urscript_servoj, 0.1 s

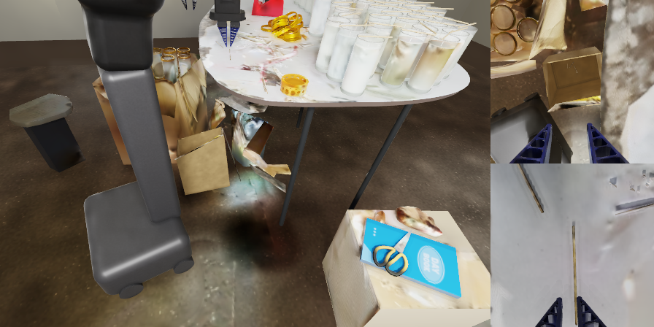R joints -108 -28 90 -94 82 -70 114, 319 41 41, 4 8 -100, 91 -42 0, 14. L joints -63 104 -65 -113 94 72 -5, 311 415 77, 6 12 -99, 91 -42 0, 30. Camera -124 -853 387, 38 62 -69, 87 -48 5
servoj([-1.8917, -0.4903, 1.5664, -1.6387, 1.4363, -1.2202, 1.9907]) # right
rq_move(220) # right
servoj([-1.0991, 1.8176, -1.1367, -1.9690, 1.6444, 1.2537, -0.0829]) # left
rq_move(181) # left

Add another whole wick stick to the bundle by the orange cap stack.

servoj([-1.8853, -0.4867, 1.5737, -1.6345, 1.4470, -1.2126, 1.9895]) # right
rq_move(219) # right
servoj([-1.0980, 1.8209, -1.1369, -1.9710, 1.6463, 1.2538, -0.0798]) # left
rq_move(182) # left
